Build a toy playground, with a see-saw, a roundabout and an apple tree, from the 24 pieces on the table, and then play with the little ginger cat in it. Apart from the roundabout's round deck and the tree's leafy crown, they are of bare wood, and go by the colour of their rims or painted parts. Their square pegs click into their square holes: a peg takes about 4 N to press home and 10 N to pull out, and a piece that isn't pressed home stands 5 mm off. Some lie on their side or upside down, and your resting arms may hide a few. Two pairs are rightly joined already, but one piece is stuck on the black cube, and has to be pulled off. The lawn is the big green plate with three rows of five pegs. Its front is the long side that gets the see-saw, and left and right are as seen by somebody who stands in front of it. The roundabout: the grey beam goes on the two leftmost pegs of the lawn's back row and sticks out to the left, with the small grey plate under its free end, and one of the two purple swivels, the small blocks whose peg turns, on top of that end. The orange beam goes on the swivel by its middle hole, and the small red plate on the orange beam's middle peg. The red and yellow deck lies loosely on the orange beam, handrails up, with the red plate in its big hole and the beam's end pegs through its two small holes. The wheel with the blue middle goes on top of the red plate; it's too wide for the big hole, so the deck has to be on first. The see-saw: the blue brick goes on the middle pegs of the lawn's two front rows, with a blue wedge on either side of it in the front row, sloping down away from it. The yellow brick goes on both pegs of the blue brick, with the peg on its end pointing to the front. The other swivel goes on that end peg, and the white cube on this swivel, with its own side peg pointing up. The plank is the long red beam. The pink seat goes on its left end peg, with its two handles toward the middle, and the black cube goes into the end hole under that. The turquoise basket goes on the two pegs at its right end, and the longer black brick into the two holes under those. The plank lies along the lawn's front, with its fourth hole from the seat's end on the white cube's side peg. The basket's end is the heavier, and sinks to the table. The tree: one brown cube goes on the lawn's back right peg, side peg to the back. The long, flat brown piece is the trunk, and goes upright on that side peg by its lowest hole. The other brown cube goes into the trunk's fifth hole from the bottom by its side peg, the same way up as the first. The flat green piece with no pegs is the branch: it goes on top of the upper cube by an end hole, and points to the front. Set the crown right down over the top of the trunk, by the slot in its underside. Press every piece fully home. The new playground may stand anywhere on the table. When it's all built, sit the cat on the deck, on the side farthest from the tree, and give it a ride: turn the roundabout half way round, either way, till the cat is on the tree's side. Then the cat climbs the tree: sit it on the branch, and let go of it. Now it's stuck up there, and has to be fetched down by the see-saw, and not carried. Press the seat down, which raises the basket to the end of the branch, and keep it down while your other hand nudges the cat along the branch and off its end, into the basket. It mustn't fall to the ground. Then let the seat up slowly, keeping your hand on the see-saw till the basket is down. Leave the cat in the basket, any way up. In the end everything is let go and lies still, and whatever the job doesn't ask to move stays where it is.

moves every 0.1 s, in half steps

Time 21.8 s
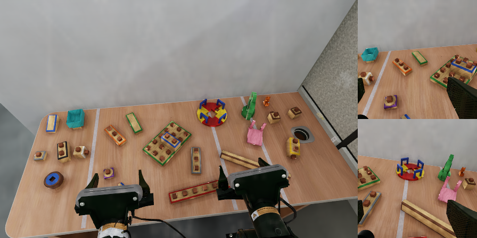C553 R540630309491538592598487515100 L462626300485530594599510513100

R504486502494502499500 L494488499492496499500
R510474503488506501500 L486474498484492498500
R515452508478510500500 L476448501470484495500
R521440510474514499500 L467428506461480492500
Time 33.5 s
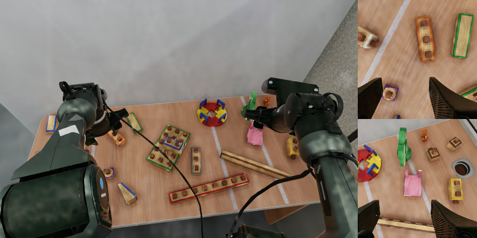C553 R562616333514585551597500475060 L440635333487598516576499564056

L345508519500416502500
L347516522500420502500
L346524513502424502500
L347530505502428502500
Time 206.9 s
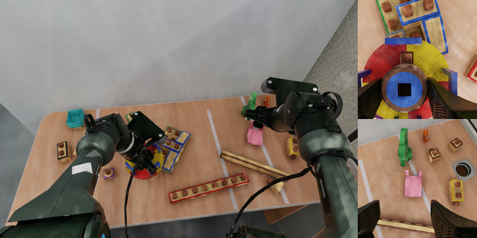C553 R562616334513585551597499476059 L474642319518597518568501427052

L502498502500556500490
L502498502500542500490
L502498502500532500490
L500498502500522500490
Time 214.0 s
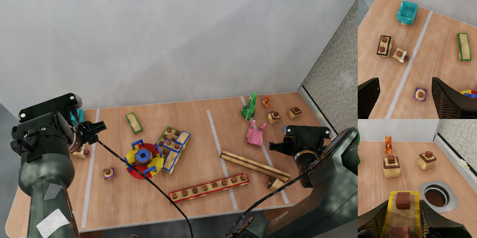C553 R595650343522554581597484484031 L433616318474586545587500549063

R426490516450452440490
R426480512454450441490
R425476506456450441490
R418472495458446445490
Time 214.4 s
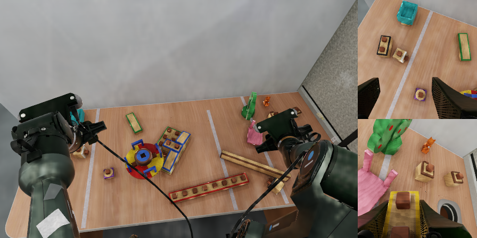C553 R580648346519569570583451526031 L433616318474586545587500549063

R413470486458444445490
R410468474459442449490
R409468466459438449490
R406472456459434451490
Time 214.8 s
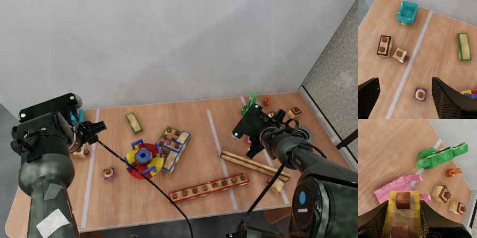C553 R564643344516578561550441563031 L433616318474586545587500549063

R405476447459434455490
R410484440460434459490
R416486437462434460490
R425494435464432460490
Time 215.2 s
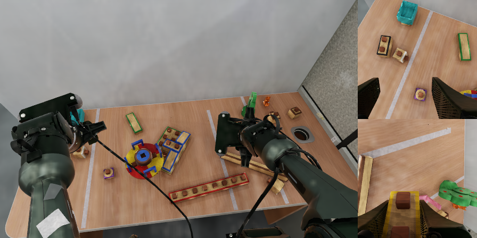C553 R548640335513586549506450586031 L433616318474586545587500549063

R431498436464432458490
R442506445467432456490
R449512452471434453490
R457528473476432447490
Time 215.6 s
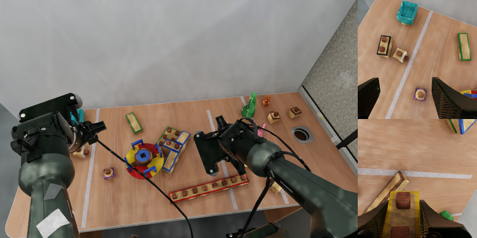C553 R536642327515590540461469586031 L433616318474586545587500549063

R461544490480432443490
R464550502486438446490
R465552508491442453490
R471552507494454461490
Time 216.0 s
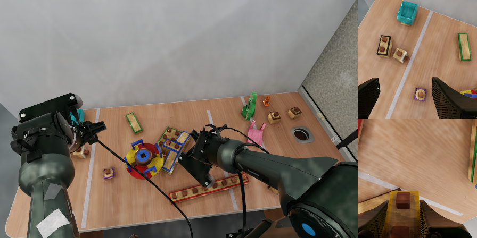C553 R528650327525588540426491567031 L433616318474586545587500549063

R475554505497462470490
R488550501498476480490
R500544498499488488490
R508532497501498494490
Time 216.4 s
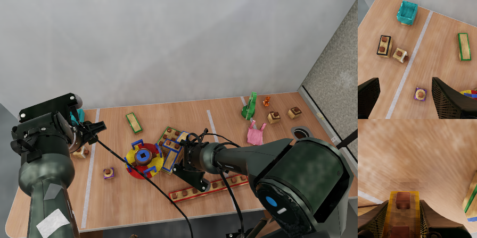C553 R524658328526587543417498555031 L433616318474586545587500549063

R513522495
R513514495
R515510496
R515510496
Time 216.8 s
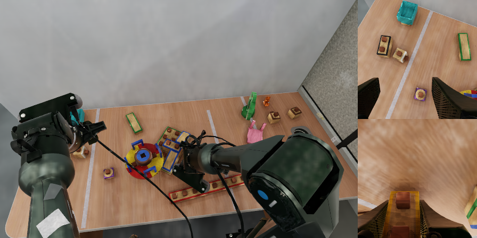C553 R523660329526586543417498555031 L433616318474586545587500549063

R515510496
R515510496
R515510494
R513506493
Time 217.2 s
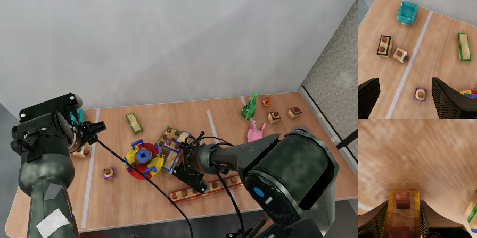C553 R523661329526586543417498555031 L433616318474586545587500549062

R513504493
R515502494
R515502494
R515504494
R515502496
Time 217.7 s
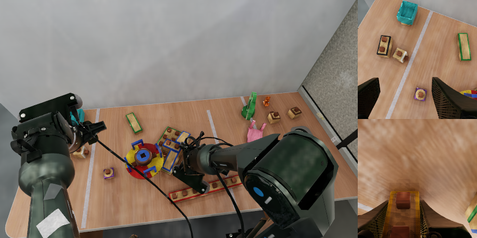C553 R523661329526586544416498555031 L433616318474586545587500549062

R513502495
R513502495
R511502495
R511502495
R511502495
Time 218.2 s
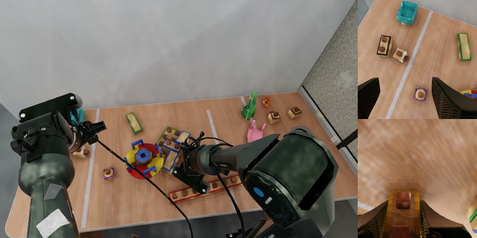C553 R524661328527586544416498555031 L433616318474586545587500549062

R506502497
R506502497
R504502498
R504502498
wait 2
R502502500500500500519
R502502500500500500519
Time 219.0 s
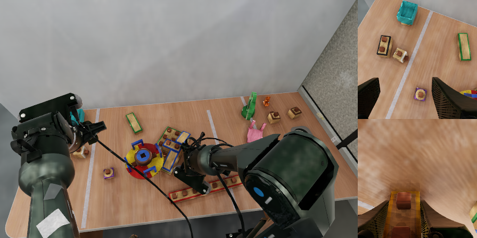C553 R525661328528586543417500556040 L433616318474586545587500549062

R500500500500500500516
R490500503
R487500505
R490500503
R490500503
R486484498
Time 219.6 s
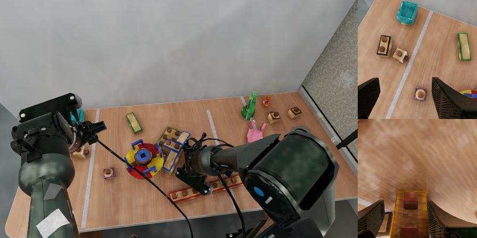C553 R526662328530586543417500556048 L433616318474586545587500549062

R484468496
R481438490502500502500
R481408490506504503500
R502374502511530511511 L513500511503500494500
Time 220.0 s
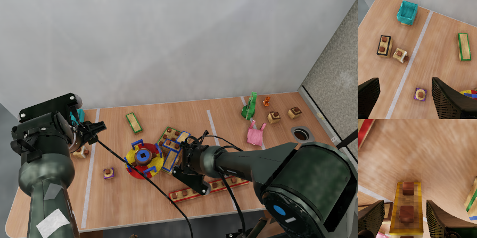C553 R524653326529586542418499557051 L433616318474586545587500549062

R523356515516554522511 L523502525503498488500
R542372517517572532506 L547504545502494478494
R553396510516580538500 L568508560501490468494
R556426504516582542500 L600514575499486458492
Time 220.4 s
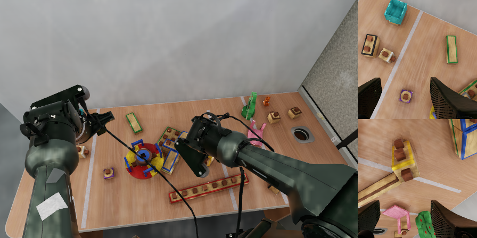C553 R530636329530587538445483582059 L440616326482588545585491551057

R556442504519584544500 L626518582495482449494
R554454504521584545500 L646522578492480447492
R554458506523584545500 L655522571488478448494
R554460506523584543500 L661524554481478452493
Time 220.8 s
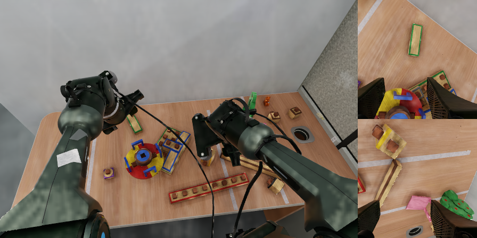C553 R539631329527590533493467594059 L463619339501592539575473560049

R551462508525584543500 L664526542477478455495
R551464508525584543500 L666530526472478461493
R551466508527584543500 L669532514472478463494
R551466512530582541500 L669532500469478468493
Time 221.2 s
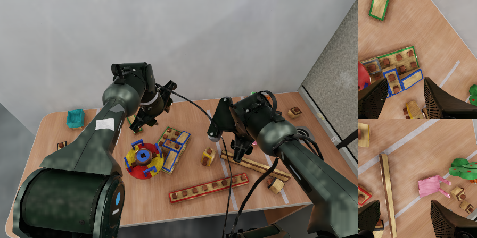C553 R549629329523593530544463582059 L490624344516595527561469572042

R551464514532582540500 L668532488467478472495
R553462514534582540500 L666534474464478476500
R555460512536584538500 L665536462462478480500
R555458510536584536500 L661538447461480486500
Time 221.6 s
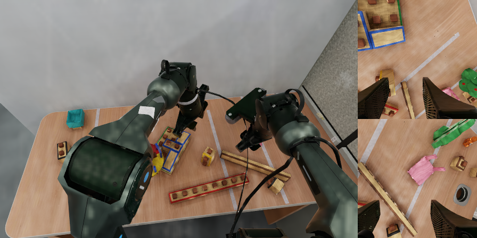C553 R558627329520593532582466547059 L517630341524596512549477584040

R557456508538584534500 L656540437461480490500
R560454505538582534500 L632552436464482494500
R562452503541582533500 L609566439466484496500
R558452500539576530500 L569574457474490499500
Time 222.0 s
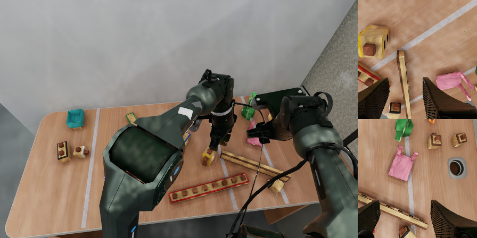C553 R568624328520591537598479499059 L537639332525597497541492591040

R552452502537570526500 L541578474480494502500
R544454501534558520500 L521564488488496501500
R538456502531548515500 L513552493492498501500
R530460503527536511500 L509536493
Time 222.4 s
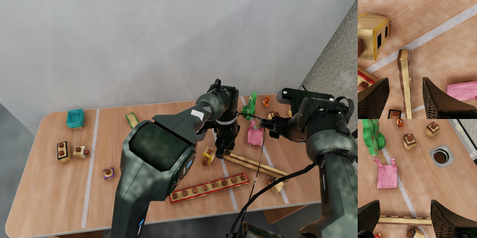C553 R575621327522588541594492466059 L540649331524597491540498592040

R524464503523528509500 L507526491
R515466506519518506500 L505516490
R511468505516512502500 L503510490
R507470507512508499500 L503508492
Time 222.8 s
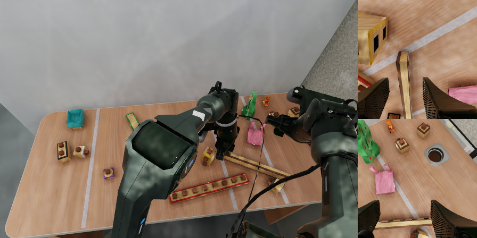C553 R577620327523587543590498456059 L541651331524597491540499592040

R505470507512504497500 L503506492
R503470508510502497500 L503506490
R505472509510502497500 L503506492
R503472508510502497500 L503504492
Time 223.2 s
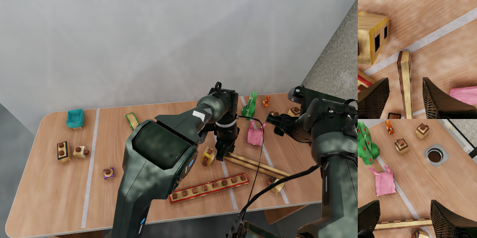C553 R578620327523587544589499455059 L541651330524597490539500592040

R503472506510502497500 L502502496
R503478506508502497500
R502486504506500499500
R502492502
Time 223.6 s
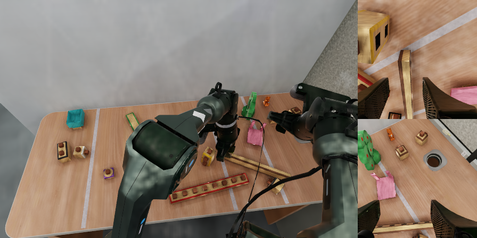C553 R578617328524585547589499455059 L541651330524596490539500592040

hold
hold
hold
hold
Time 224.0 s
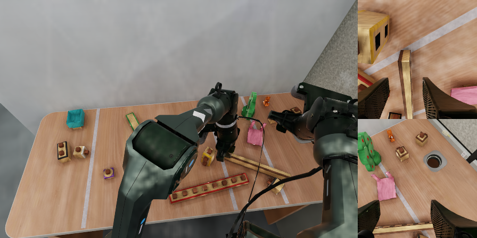C553 R578616328524585547589500455059 L541651330524596490539500592040

L505514494498498500500
L507528493
L509540491
L511544493
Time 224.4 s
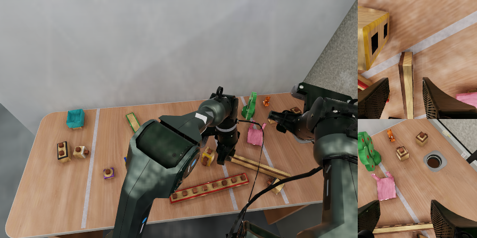C553 R578616328524585547589499455059 L542656328524596489539501592040

L510538497
L510532499
L508522499
L504514500
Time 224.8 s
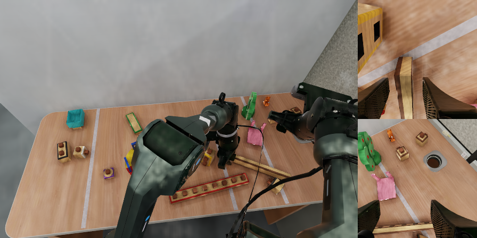C553 R578616328524585547589499455059 L543661328524596489539501592040

L502506500498500500461
L502502500498500500461
L500500502500500500475
L502498504502500500486
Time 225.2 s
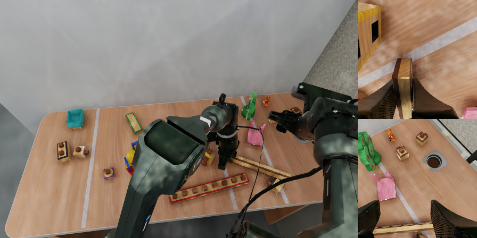C553 R578616328524585547589499455059 L543662328524596489539501592016

L502498504500500500486
L502498502500500500486
hold
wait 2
L500482500
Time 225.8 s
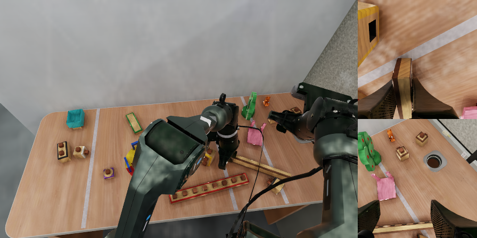C553 R578616328524585547589499455059 L544662328524596489539501592016

L498466500
R492502503501506506500 L491440509505510492490
R483504506502510514500 L484416518512520485490
R467506510507520527500 L468396539527538471490
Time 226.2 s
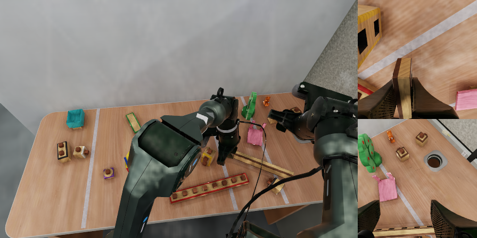C553 R577616328523585548588503452059 L543654330528595490545496589016

R454510515508526537500 L456386556539550460490
R434514519508536553500 L445382560551556457490
R419516521507544567500 L441384558559558460490
R409516522504548575500 L438386552568554467490
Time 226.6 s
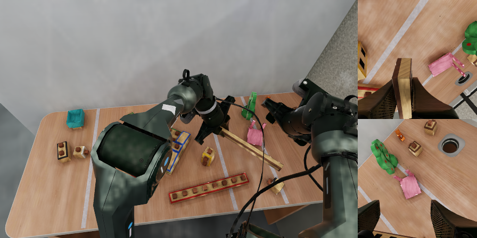C553 R568616332509586551571530437059 L534636340548588503564462567016

R403514522499550578500 L436386549573552472490
R401508521496550578495 L431386543581546481490
R399504519492550578495 L427386540586540487490
R400500515486548577495 L426390536589536496490
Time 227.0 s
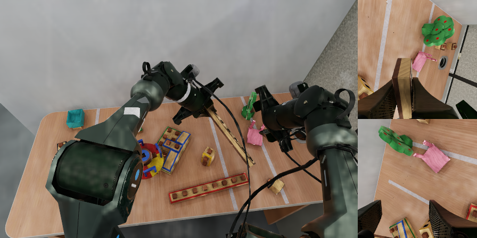C553 R553616335488585552533553422055 L523618347562575523571434526016

R398498513481546578500 L424392532590532502490
R398492509477546578500 L421398528590528508490
R396488509473544578500 L419404523591526510490
R399482505469542577500 L425420520585520513490
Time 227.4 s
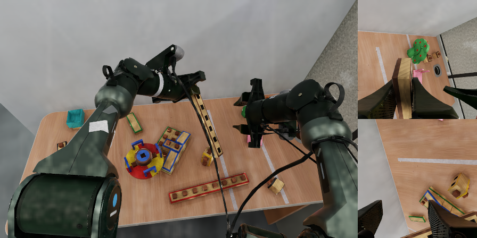C553 R537613338467580551489550414053 L510603352566560545573435480016

R399480503465540579500 L432434517579514515490
R400476499461538578500 L440460512565508517490
R400472499457536578500 L447478506555504516490
R408472498456530570500 L457490503541500514490
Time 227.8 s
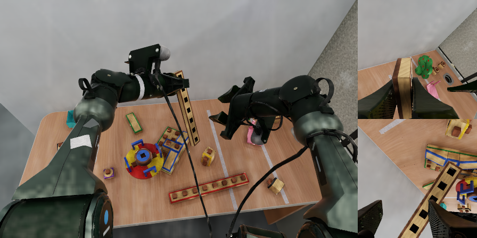C553 R523608339447570548454523415053 L501598354565547560576453455016

R414474497457524564500 L466494502531498511490
R424486498460518552500 L476492501521496508490
R430496500463512544500 L482492500515496506490
R443510504472506531500 L488490499510496503490
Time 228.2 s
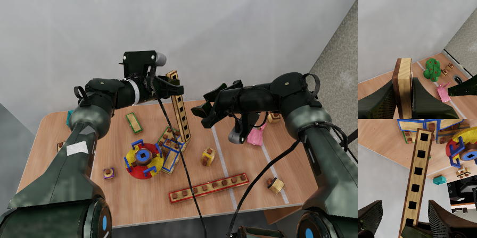C553 R512605340434562543442494419053 L498598354562544565578462450016

R455520507478502522500 L492490499506498501490
R469522507485500512500 L494490499
R477522506487500509500 L496492498
R486518502491500505500 L496490498
